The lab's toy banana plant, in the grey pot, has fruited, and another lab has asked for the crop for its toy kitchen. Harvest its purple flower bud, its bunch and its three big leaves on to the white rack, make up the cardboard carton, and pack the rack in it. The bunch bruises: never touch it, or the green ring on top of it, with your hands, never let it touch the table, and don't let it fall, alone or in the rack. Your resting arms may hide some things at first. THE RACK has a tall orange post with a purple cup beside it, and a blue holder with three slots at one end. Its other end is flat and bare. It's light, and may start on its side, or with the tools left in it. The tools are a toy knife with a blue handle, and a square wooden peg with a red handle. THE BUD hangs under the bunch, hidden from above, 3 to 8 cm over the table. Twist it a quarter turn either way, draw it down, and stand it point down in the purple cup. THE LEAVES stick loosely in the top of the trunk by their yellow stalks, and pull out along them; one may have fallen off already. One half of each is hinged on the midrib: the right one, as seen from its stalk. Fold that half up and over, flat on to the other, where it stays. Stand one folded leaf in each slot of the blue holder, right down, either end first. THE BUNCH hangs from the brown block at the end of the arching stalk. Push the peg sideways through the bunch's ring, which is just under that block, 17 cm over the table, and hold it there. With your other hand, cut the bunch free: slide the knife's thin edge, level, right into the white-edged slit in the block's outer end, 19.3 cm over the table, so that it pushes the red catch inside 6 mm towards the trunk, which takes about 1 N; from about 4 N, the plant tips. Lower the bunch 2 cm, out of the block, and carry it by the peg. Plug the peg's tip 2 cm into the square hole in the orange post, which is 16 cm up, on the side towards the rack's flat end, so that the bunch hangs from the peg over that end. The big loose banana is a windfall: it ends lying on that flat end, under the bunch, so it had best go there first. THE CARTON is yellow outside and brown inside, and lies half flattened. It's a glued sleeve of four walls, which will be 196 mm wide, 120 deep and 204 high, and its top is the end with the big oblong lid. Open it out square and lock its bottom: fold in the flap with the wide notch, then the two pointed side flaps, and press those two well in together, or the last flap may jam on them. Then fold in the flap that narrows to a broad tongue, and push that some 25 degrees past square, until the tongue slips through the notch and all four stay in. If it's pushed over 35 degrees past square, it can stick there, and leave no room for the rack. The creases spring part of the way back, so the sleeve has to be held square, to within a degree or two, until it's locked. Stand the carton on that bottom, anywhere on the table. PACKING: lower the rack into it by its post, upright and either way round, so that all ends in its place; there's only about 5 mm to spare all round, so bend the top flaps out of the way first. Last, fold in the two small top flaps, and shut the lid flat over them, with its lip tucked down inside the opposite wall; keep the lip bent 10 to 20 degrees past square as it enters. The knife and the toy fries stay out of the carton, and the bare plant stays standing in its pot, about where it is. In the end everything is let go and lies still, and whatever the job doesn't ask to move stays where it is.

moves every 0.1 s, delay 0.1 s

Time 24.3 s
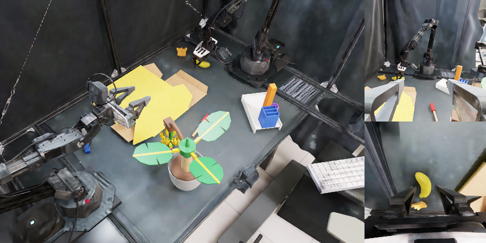C551 R516730522485598509441498419050 L465655402568500573427510568063

R501500500500501500460
R502500500500501500473
R501500500500501500474
R501500500500501500474
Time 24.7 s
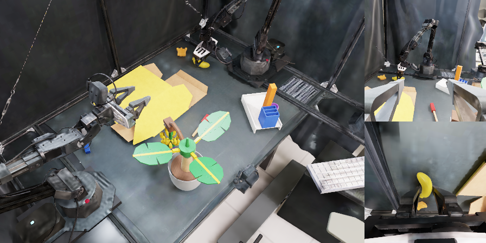C551 R516730523485598509441498419028 L465655402568500573427510568063

hold
hold
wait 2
R501488499
R500476500
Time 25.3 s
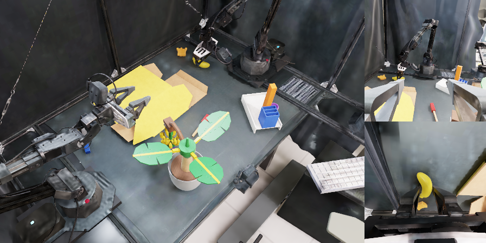C551 R517730523485598509440499420027 L465655402568500573427510568063

R498468496500498500490
R495466493500496501490
R494472478499491500490
R495479465499487500490
